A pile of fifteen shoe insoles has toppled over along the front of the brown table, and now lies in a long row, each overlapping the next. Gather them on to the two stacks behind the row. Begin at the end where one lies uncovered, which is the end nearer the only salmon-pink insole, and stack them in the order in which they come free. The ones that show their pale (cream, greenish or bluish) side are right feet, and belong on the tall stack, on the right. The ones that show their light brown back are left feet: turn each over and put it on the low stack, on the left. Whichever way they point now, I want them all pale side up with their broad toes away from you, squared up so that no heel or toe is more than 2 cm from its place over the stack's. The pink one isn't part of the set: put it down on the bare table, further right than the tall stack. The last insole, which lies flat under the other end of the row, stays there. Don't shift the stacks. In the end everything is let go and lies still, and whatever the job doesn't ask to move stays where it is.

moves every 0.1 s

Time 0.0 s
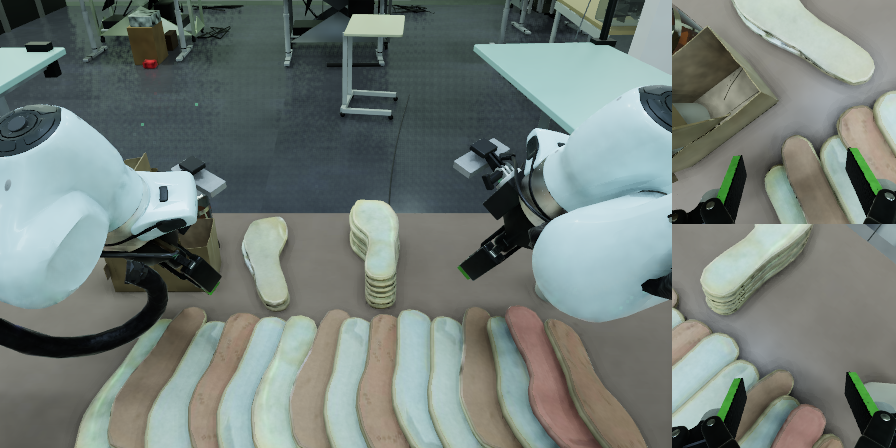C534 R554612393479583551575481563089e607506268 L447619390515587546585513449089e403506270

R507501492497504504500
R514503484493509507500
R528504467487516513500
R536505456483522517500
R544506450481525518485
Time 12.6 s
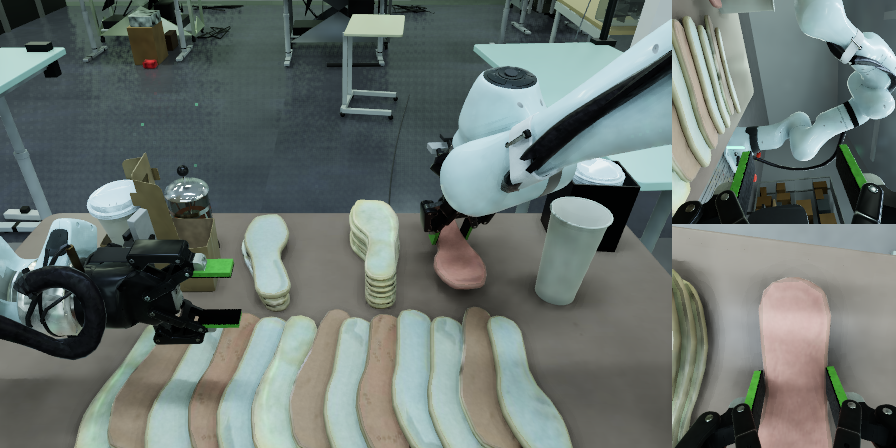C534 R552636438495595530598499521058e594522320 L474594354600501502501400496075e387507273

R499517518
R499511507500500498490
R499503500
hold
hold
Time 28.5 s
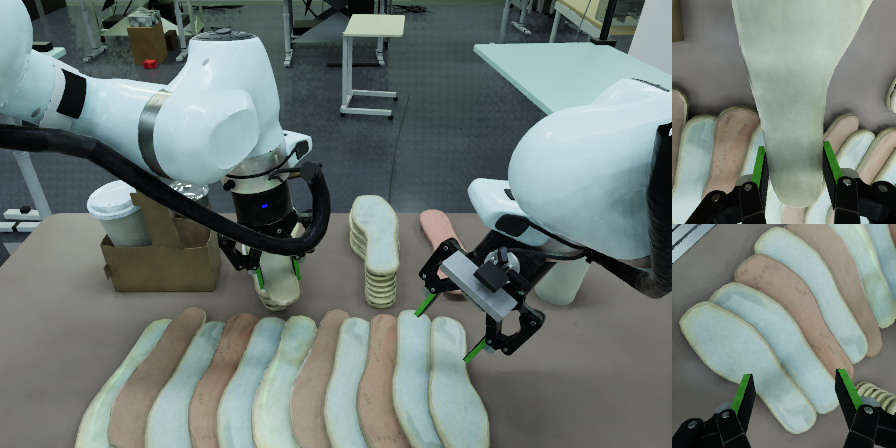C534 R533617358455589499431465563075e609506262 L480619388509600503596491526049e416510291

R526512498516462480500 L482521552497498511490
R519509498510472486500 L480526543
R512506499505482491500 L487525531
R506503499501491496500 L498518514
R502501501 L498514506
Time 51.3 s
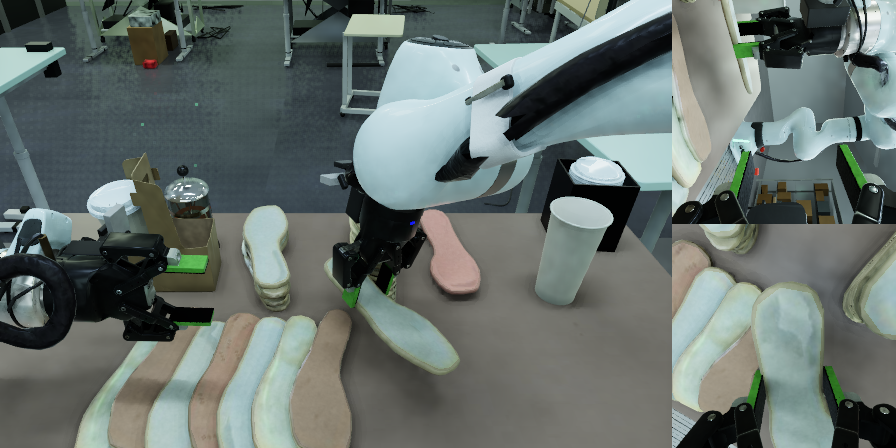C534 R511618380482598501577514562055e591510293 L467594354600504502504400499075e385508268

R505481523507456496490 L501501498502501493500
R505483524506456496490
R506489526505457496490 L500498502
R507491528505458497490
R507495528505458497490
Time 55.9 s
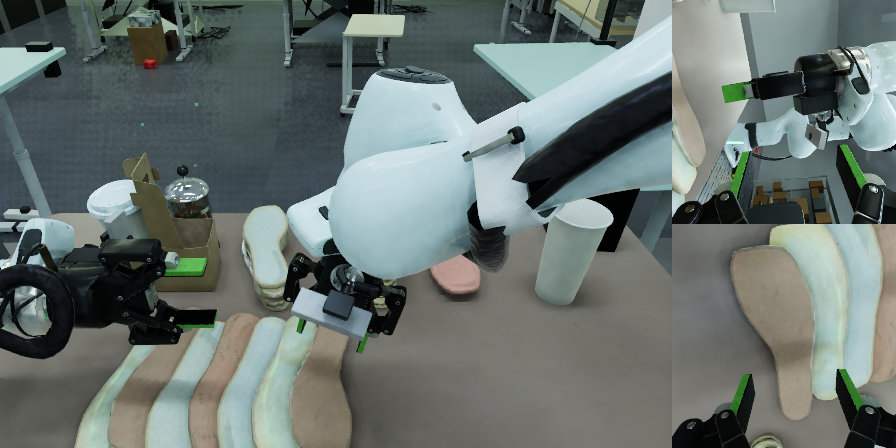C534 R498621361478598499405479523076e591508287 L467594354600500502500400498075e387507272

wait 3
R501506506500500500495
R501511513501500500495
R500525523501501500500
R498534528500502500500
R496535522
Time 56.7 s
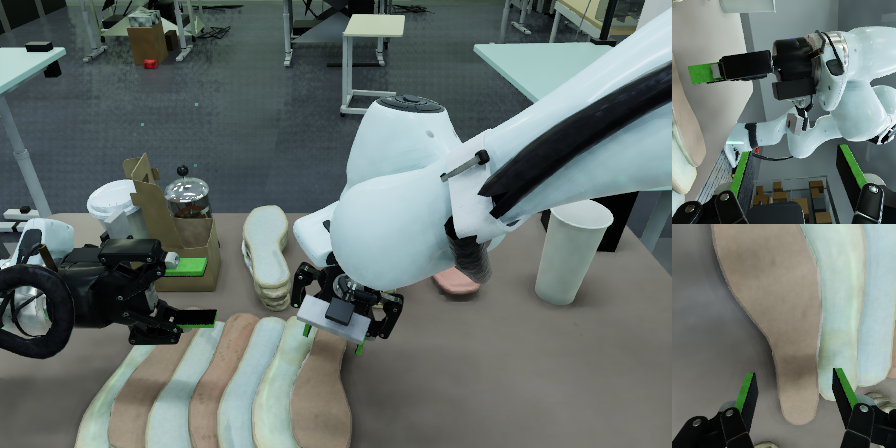C534 R499632369478598499406479525071e588511295 L467594354600500502500400498075e387507272

R494529513
R495516503
R497510502
R499505502501501500460
R498504501501501500460
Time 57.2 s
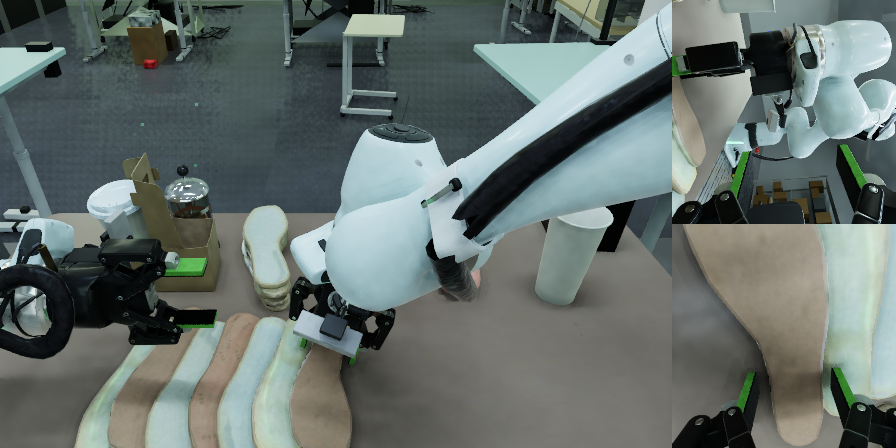C534 R497639371478597500406478525063e585514301 L467594354600500502500400498075e387507272

R499502500500500500460
R500500501500500500460
R502490501500501500460
R502479500499502501460
R501468497494517508460
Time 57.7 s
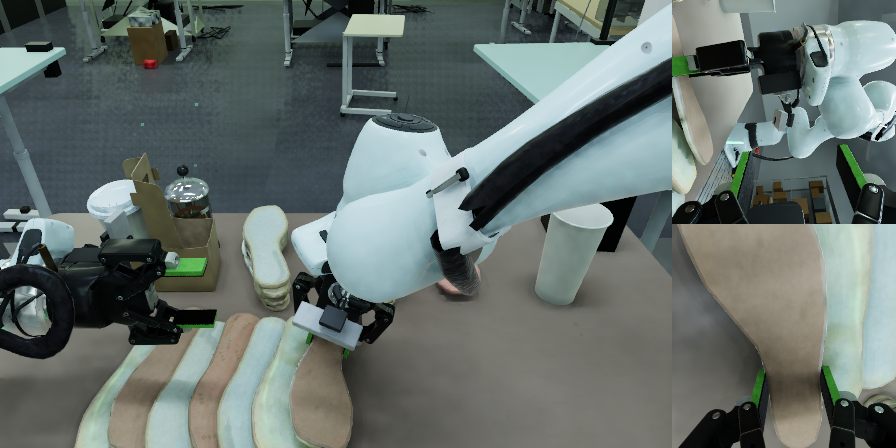C534 R497634371475597500408476532050e587513298 L467594354600500502500400498075e387507272

R498466496489532516490
R497474495486537520490
R495480494483539521490
R493480495478538521490
R494478496475537522490
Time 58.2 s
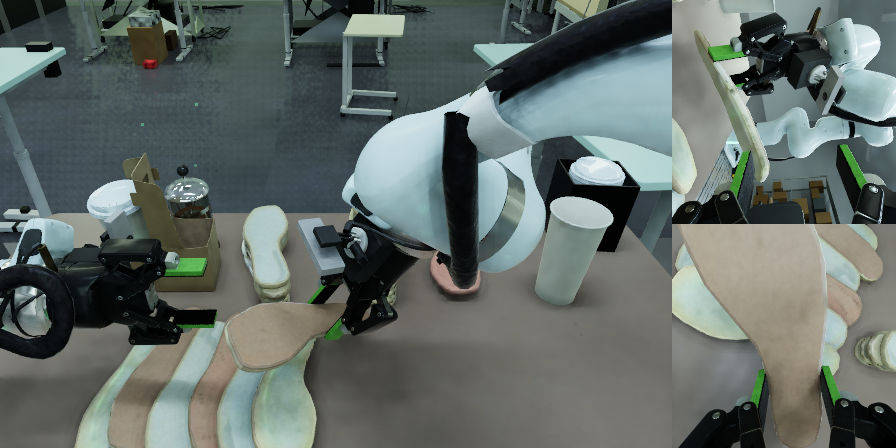C534 R495620370442581499465476590050e592508288 L467594354600500502500400498075e387507272

R494477495471535523490
R494478494469533523490
R492479493465529522490 L509500499
R491479493463527522490 L519500499
R490480493460524522490 L534500500
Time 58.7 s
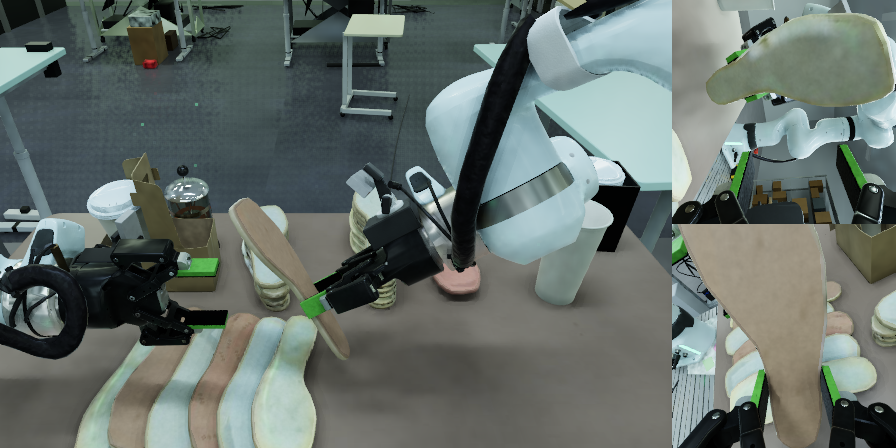C534 R492610367416554498518531593050e595507285 L470594353600500501500400498075e387507272

R490480492459522522490 L541501501
R491479492458517522490 L534502502501499501496
R492479493457514522490 L523502503
R493480495457509521490 L508500502
R493482496459506520490 L503500500
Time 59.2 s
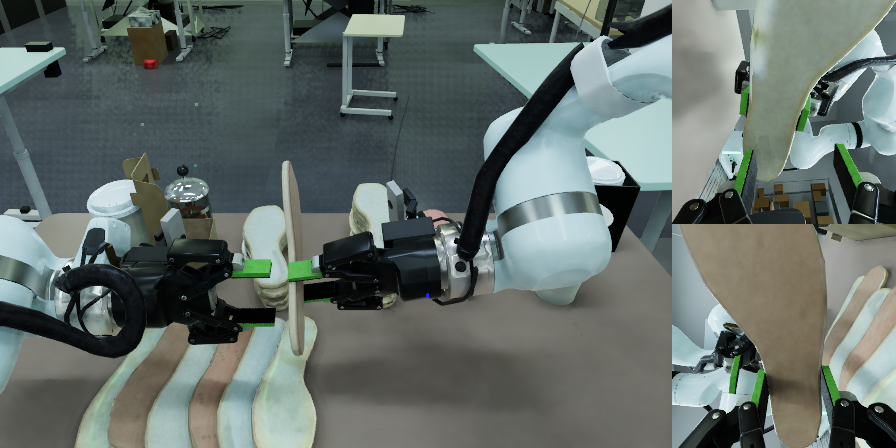C534 R487598363401512498512597523050e596508288 L484594354600501502501400497071e391507275

R495486497471502515490
R497491498482501510490
R498495499492500504490
R499498500
hold
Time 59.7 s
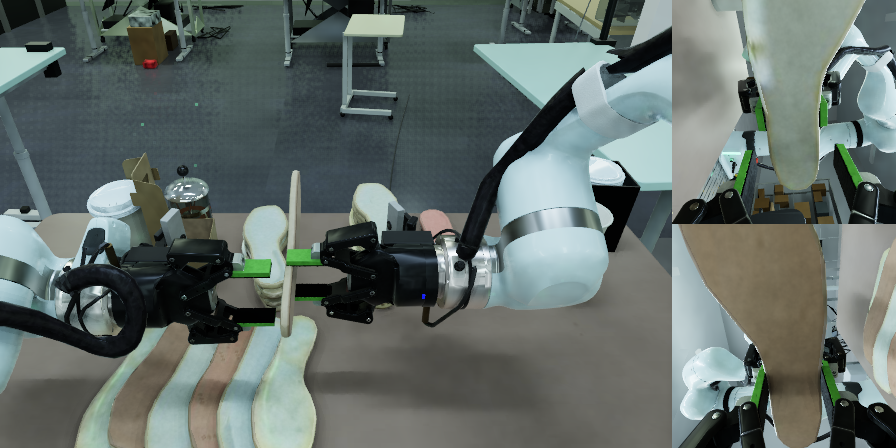C534 R486595362400500499500600500050e595509292 L484594354600501502501400497071e392507275

hold
L509501500
L518501500
L516501500501501500460
L506500502501500500460
L499499502500500500460
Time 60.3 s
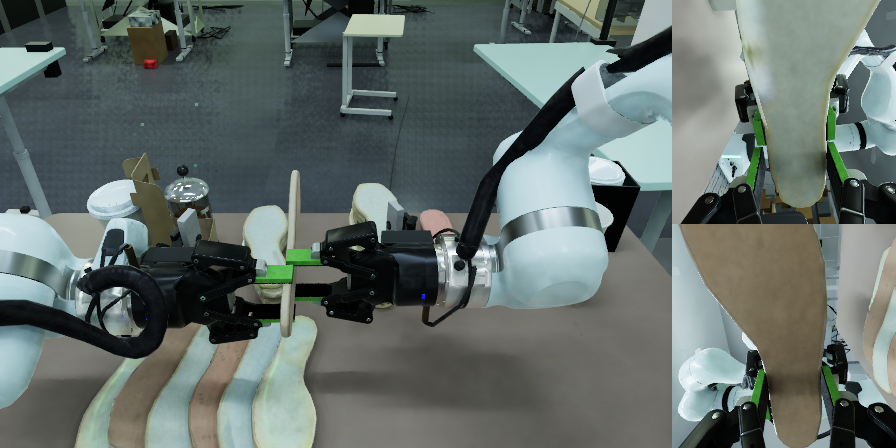C534 R486595362400500498500600500050e595509292 L489594354600501502501400496053e394507277

L500499499500500500460
R500499500500500500520 L500500499500500500460
R500499500500500500520 L500500499500500500460
R509501500500500500524 L497503505500500501460
R519504499499500500518 L493506511
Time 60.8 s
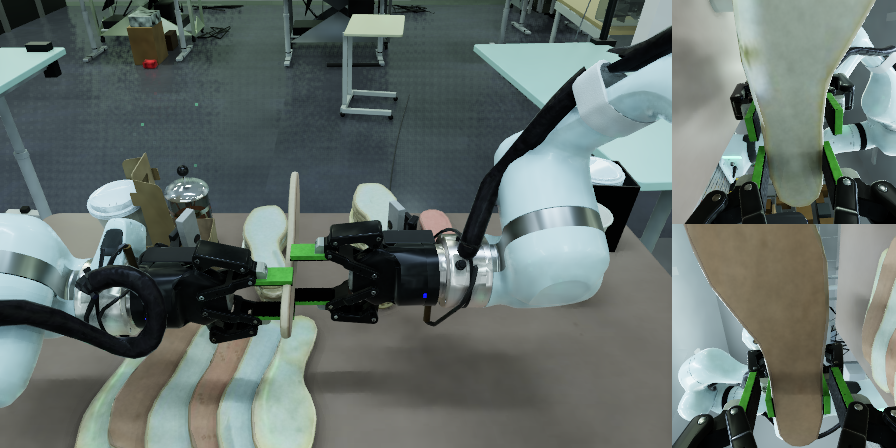C534 R486595362400500498500600500065e595509292 L489595354600501502501400496049e394507277

R519517498501500499509 L498513524502500513490
R510527497504501498500 L505518532503500523490
R500528496521502490500 L509513535503496533490
R498522498536504482500 L506515528502494536490
R498511497542501476500 L501514525500492535490
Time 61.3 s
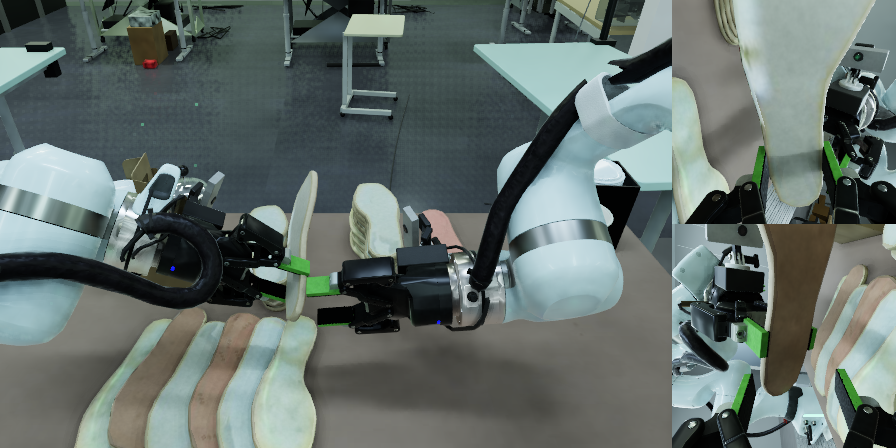C534 R491606362402518504518591538075e596508289 L490604370586549510550414494049e397506275

R499510494543498475500 L500512524498491532490
R501514497541492474500 L494513522497492528490
R501514496539489473500 L493509518496492524490
R499509494537483473500 L488509516494493521490
R500508491535479473500 L487508515494493522490
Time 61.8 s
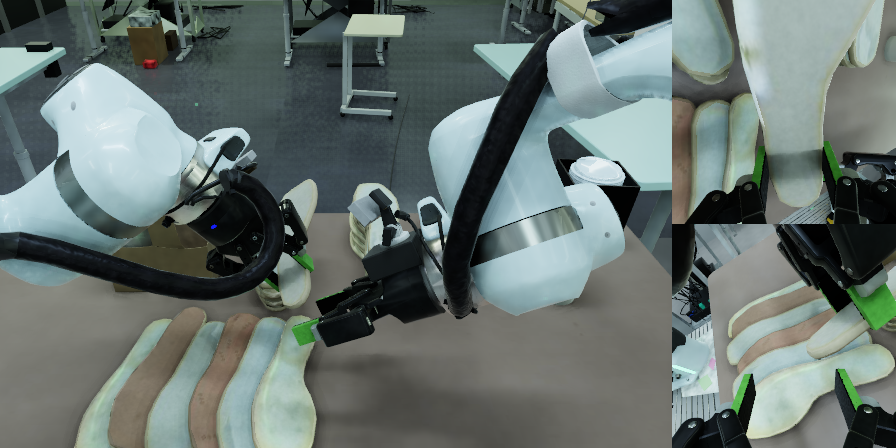C534 R490612358418555512529523593075e596506277 L486610380553584514583445509049e404506278

R500511494530475474500 L487508516493493524490
R499510498528473475500 L485507517492492526490
R497510499523472477500 L482509524489491530490
R498510500520473479500 L479512530488491533490
R498509501518470481500 L481515545492494523490
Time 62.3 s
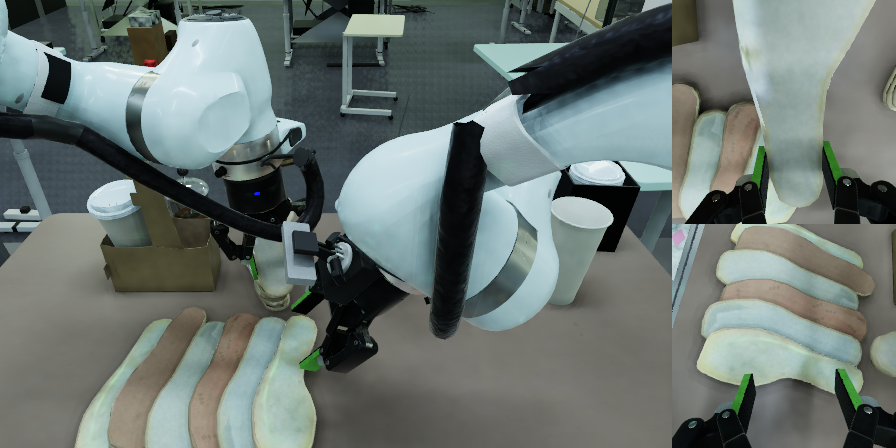C534 R489617356441580508476473593075e594507278 L477615391505600502596494528049e415510291

R498508503517469481500 L485518555497497511490
R497508503515465481500 L485523546
R496508502515461480500 L490525532
R496507503512460481500 L500519514
R497506504511462482500 L499514506
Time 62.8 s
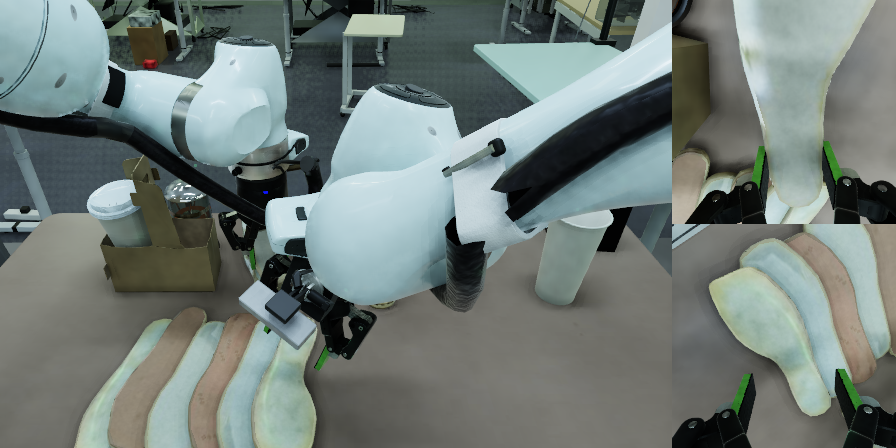C534 R487620357469595501414472542075e590509286 L473627408499600500596501529049e423518307

R498505504507472488500 L498504501
R498504502504482492500
R499502500501491496500
hold
hold
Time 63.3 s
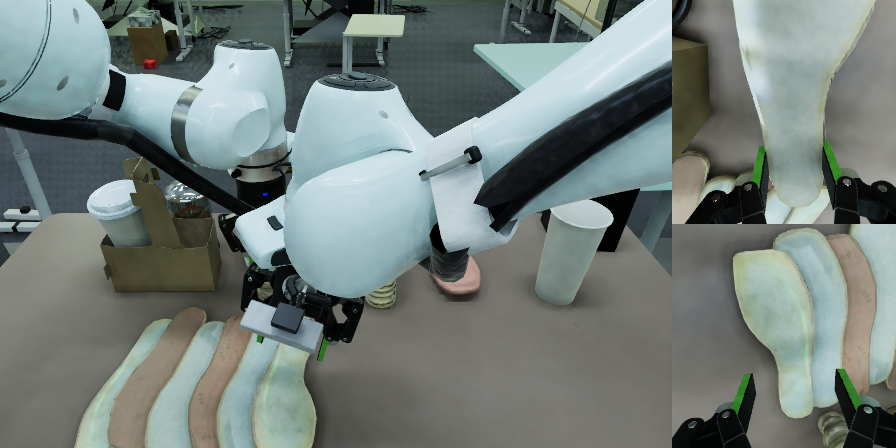C534 R486621357479598499404479520075e587510291 L472627408499600500596501529049e424518307

hold
hold
hold
hold
R501505507 L500500502499500499490
R501510513500501501500 L500500504
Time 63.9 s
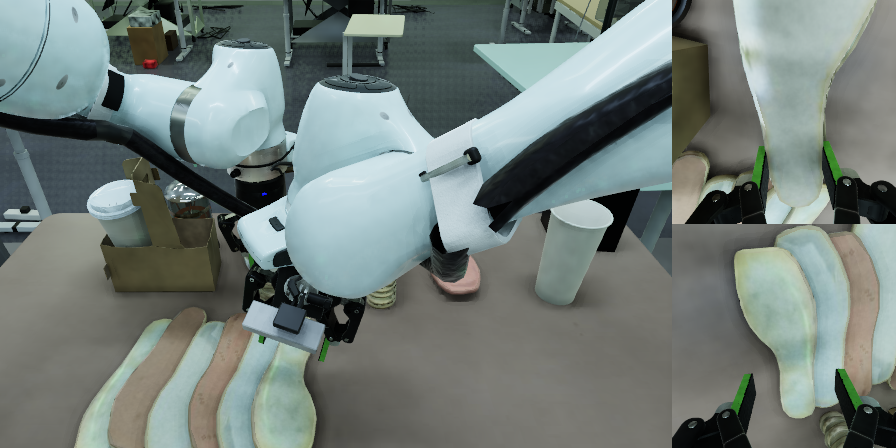C534 R487623359479598499404479520075e587511293 L472627408500600500596500529049e423518307

R498523523499502502500 L500500504499500500520
R496532528499503502500 L501502502499500501520
R495533522 L501491498500500500524
R494528513 L501481497500500500517
R494516502 L499471479500503502506
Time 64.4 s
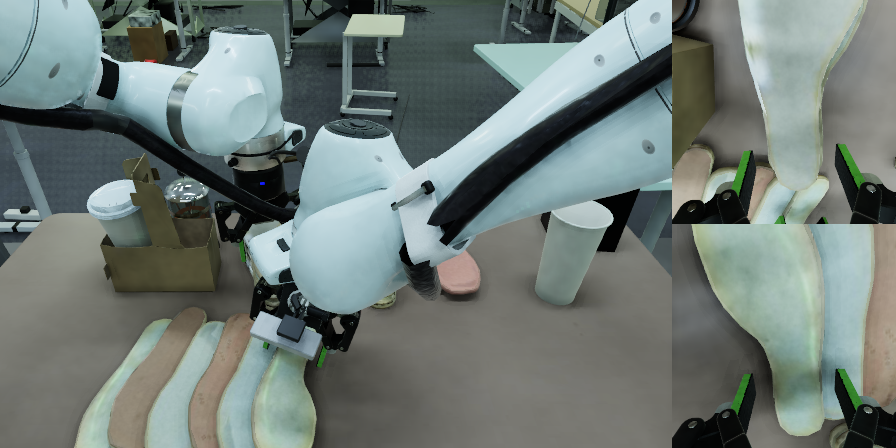C534 R485637368477597499405478523075e582516304 L472622407500600499596501528073e422517305

R496510501 L497471463499505504500
R498504502500500500460 L483471456500510506500
R499502502500500500460 L468471459499513507500
R499500501500500500460 L453471468498514508500
R500500500500500500460 L448471474498515508500
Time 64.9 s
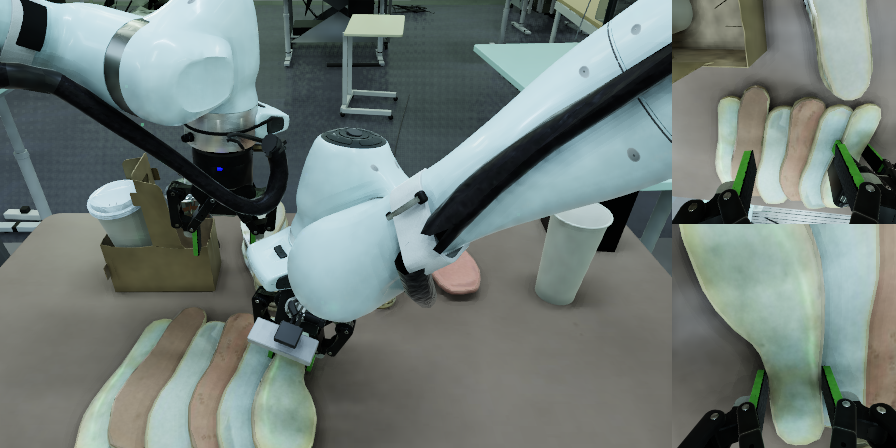C534 R484639368477597499405478523052e582517305 L458606387488599497599512506073e411508287

R502490501500501500460 L446472484498515508500
R505480503500501500460 L448474488498514507500
R512461510496513498460 L463482495498509505500
R516451516493525497490 L476489499499506504500
R515454520492535496490 L491497502499503503500
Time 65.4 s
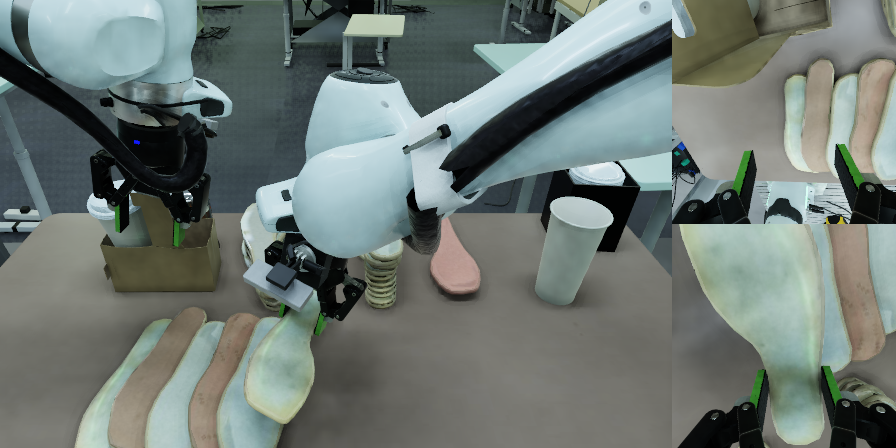C534 R489625373479598499412481543052e585514301 L438596382478598497597521487073e404506277

R513465517491542496490 L498500501
R512475518491544496490 L501500502
R514475522492544496490
R518481526493544495490
R519488527493545495490
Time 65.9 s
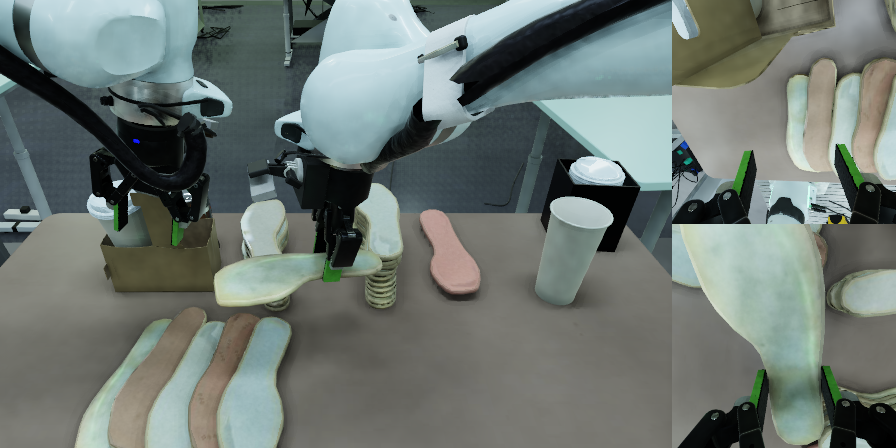C534 R498610386485599499482498598052e586514301 L438596383477597497597522487073e404506277

R519498530494546495490
R520503532494547496490
R521505532495547496490
R521504532495547495490
R520501532496547495490
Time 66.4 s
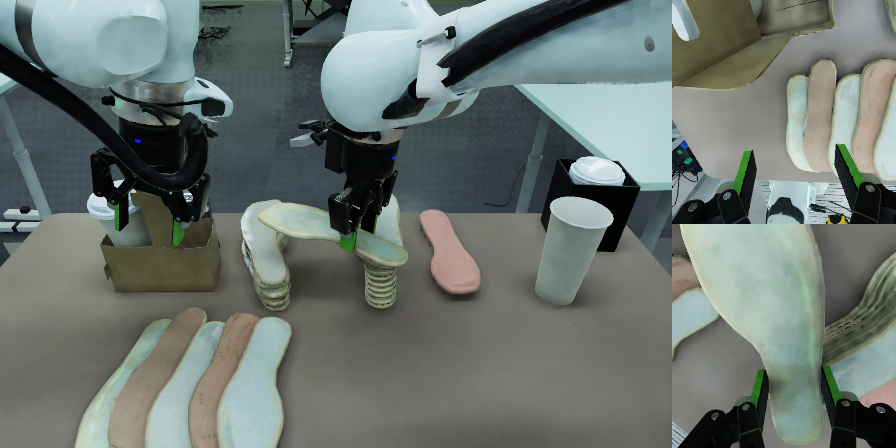C534 R509611402492600499567506574052e583518309 L438596383477597497597522487073e404506278

R520500532497548495490
R521498532498548495490
R521497531498547495490
R514504523499539496490
R509513515499531497490
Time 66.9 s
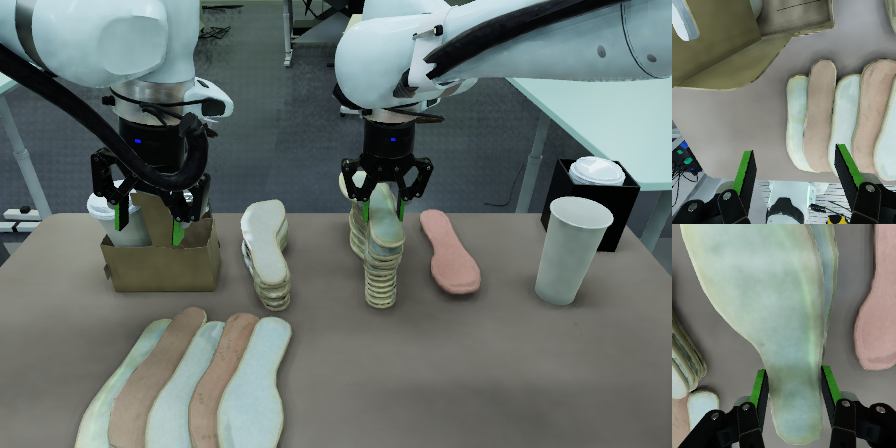C534 R519612417500600499600500499052e580524317 L438596383477597497597522487073e404506278

R502514505500519498490
R499507503500510499490
R499501500500505500490
hold
hold
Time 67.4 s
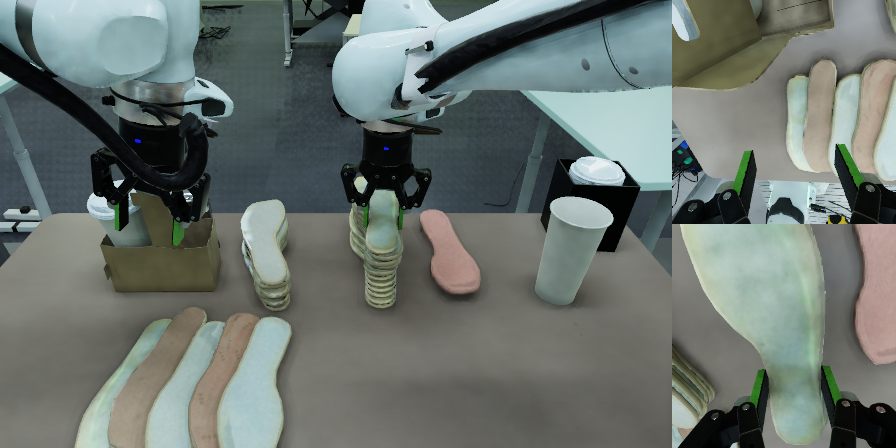C534 R520615418501600499599499485052e578526318 L438596383477597497597522487073e404506278

hold
hold
R500501500500500500520
R500501500500500500520
R497491497500500500524
R493481493500500500517
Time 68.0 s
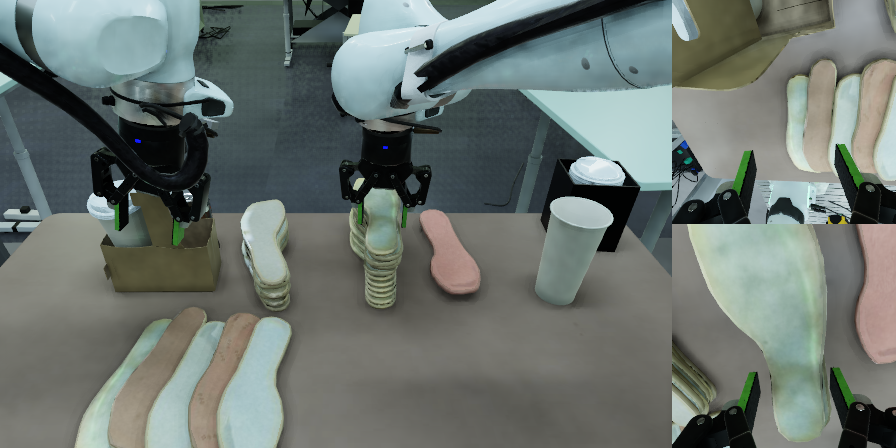C534 R519613418500600499599499485071e579525317 L438596383477597497597522487073e404506278

R478479472500500502509
R466486455500501504500
R458497444500501506500
R457502444500502508500
R458512446500502509500
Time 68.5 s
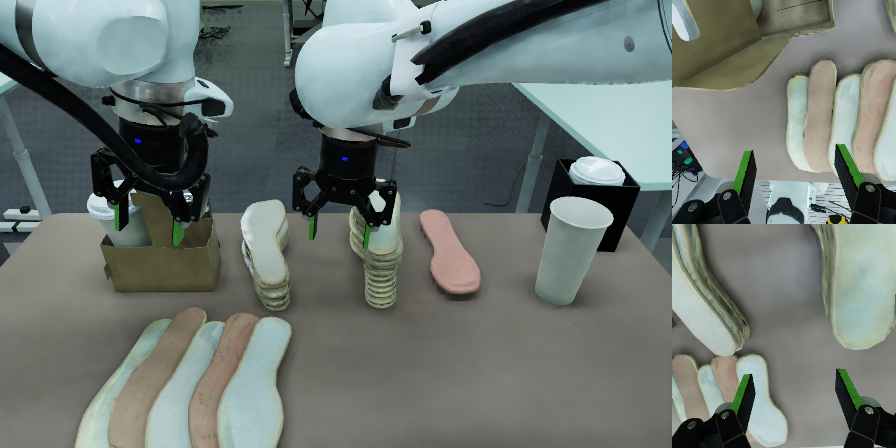C534 R499609393490599498598510483075e580518305 L438596383477597497597522487073e404506278

R458519446500501509500
R460522448500502509500
R461519451500502509500
R473512464500501506500
R482507475500501504500
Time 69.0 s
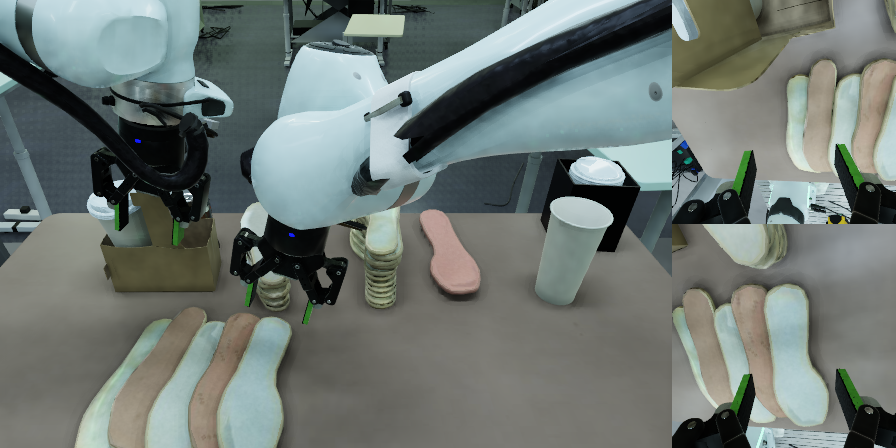C534 R480618370477597498596523481075e580514297 L438596383477597497597522487073e404506278

R494502492
R499500497
hold
hold
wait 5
R498508499 L500500500
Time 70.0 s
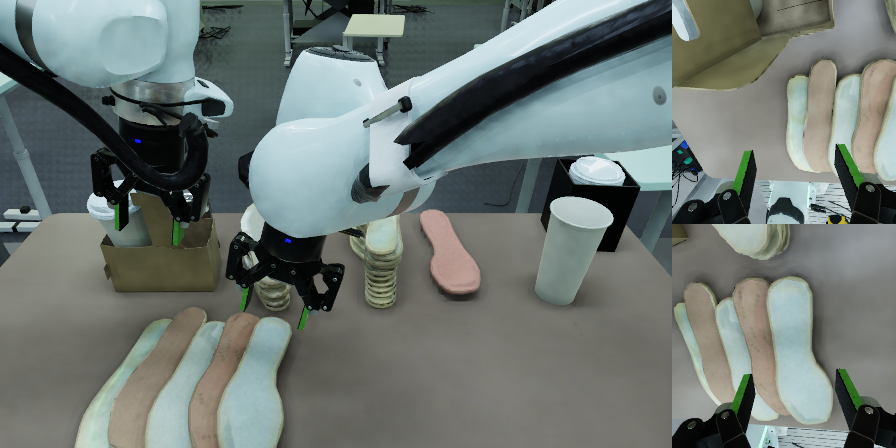C534 R479619367475597498595524481075e579515297 L438596383477597497597522487073e404506278

R496516498
R490531498
R487540498
R488538499
R490530500 L500500499
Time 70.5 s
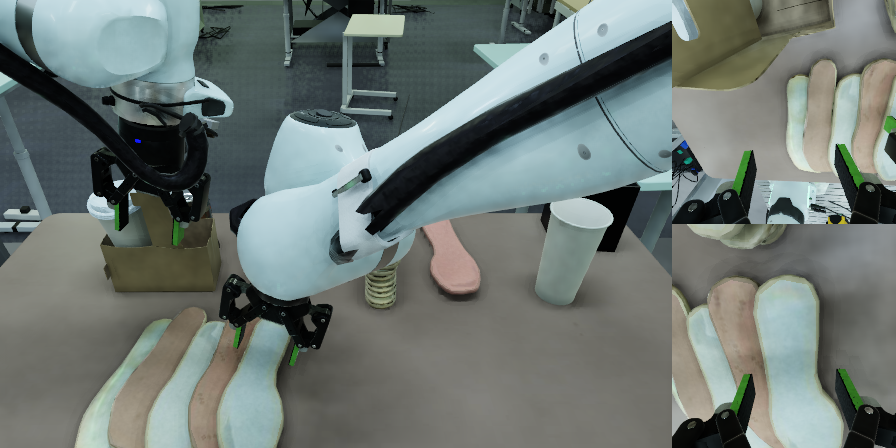C534 R475634366476597498595524481075e574518301 L438596383477597497597522487073e404506278

R494516501 L500500500
R495510501
R496505501500500501460 L499500500
R497503501500500501460
R498501501500500500460
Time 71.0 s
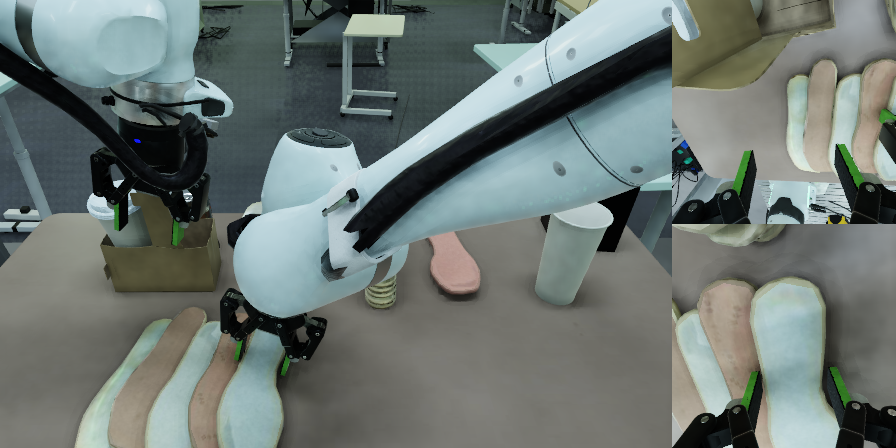C534 R474639366475597498595524481059e572520303 L438596383477597497597522487073e404506278

R499500501500500500460
R502489502501500500460
R505478503501500500460
R512456508503487499460
R517444512506475498490
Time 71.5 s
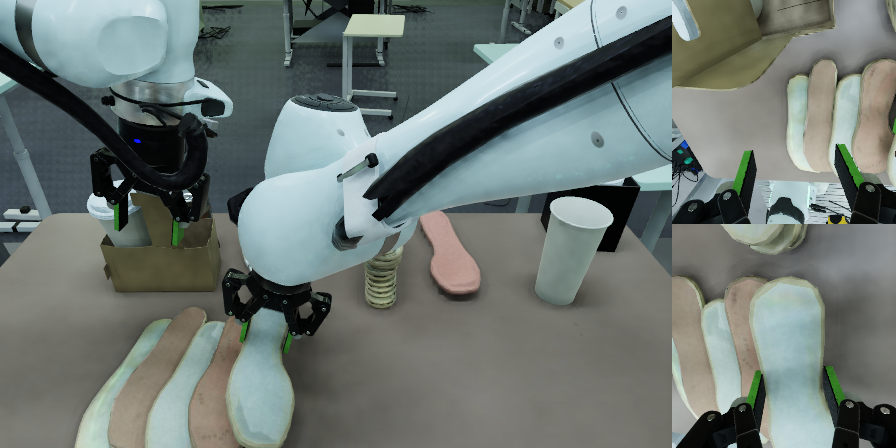C534 R477626368476597499597524495056e576517300 L438596383477597497597522487073e404506278

R517445517508464497490
R516456517510455496490
R515468519509454496490
R518471522508456496490
R522480524507457496490
